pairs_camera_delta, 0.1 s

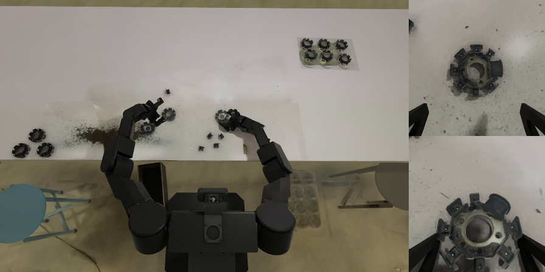R 123 -109 1286, -70 -29 65, 57 -77 27, 84. L -260 -126 1222, 39 -1 92, 62 74 -25, 98. Camera 1194, 1 -33 -94

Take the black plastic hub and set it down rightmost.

R: position x=-2 y=+3 z=+1 rotation rx=-0.4 ry=+0.0 rz=-0.1 grip=+16 | L: position x=+7 y=+0 z=+17 rotation rx=-0.5 ry=+0.1 rz=+0.2 grip=+2
